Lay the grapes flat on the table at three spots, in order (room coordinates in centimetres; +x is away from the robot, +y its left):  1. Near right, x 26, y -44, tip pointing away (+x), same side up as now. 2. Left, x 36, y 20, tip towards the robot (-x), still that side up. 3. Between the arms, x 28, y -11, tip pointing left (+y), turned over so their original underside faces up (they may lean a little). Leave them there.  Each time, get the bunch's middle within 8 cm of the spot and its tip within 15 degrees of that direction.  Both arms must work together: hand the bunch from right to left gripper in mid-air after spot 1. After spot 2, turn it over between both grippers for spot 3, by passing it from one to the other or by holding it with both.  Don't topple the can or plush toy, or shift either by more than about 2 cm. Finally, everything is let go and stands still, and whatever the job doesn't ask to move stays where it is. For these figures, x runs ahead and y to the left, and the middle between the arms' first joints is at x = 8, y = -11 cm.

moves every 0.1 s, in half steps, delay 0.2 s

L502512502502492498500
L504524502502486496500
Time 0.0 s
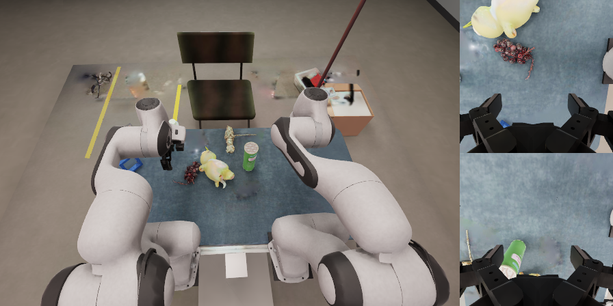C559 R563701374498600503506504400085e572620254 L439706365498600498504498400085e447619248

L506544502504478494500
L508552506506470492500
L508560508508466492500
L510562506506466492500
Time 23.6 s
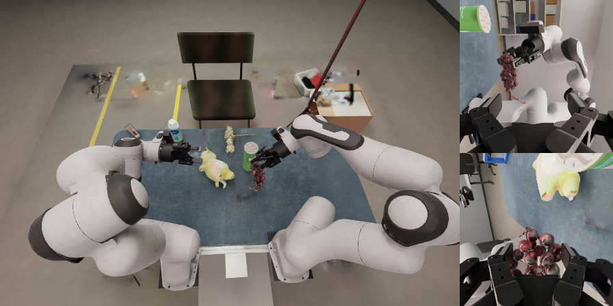C559 R530718363423556469558581504061e612624282 L474692363600502492502400500085e432612281

R538524490503500484490
R536526490503500484490
R546534490503500478490
R563544487503500474490
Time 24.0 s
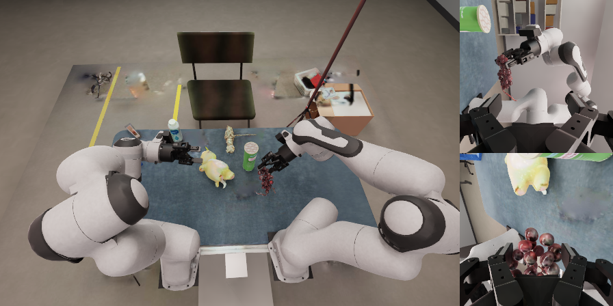C559 R540725360432567470569572504061e609622279 L474692363600502492502400500085e432612281

R538526492501500484490
R534526496501500484490
R546536494503500478490
R560546491503500474490
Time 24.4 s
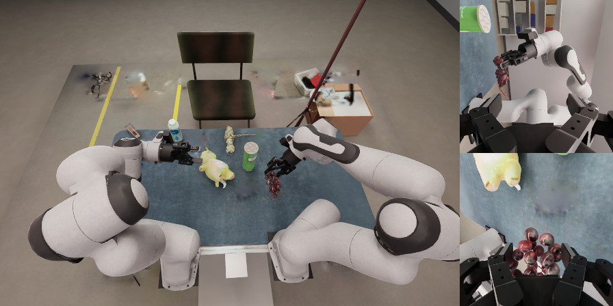C559 R549732358443576470579561505061e605621276 L474692363600502492502400500085e432612281

R536528492503500484490
R536528496503500484490
R546536494503500478490
R561548489503500474490
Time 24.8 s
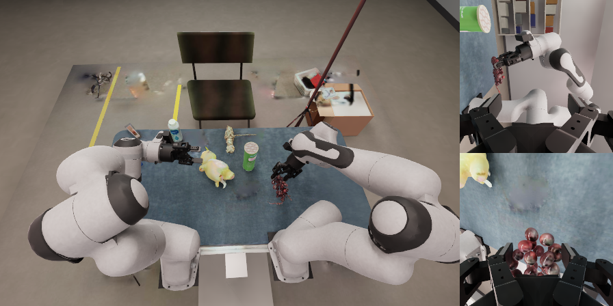C559 R559739356454584470587549506061e601619276 L474692363600502492502400500085e432612281

R536530494503500484490
R534528498503500484490
R544538496503500478490
R556552492503500472490
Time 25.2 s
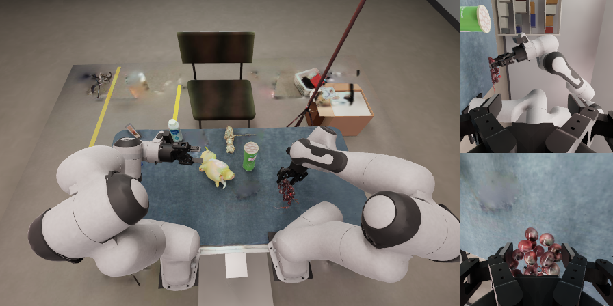C559 R568747354466590471593537506061e597617278 L474692363600502492502400500085e432612281

R532534495503500484490
R530532499503500484490
R540542498503500480490
R548556494503498474490
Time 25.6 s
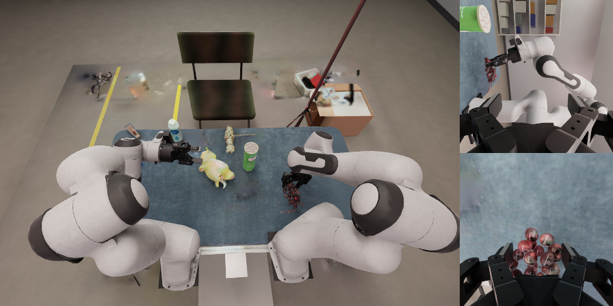C559 R577755353480594472597523506061e592615283 L474692363600502492502400500085e432612281

R528536497505498484490
R518528503505500488490
R516530501502500490490
R518536499501500488490
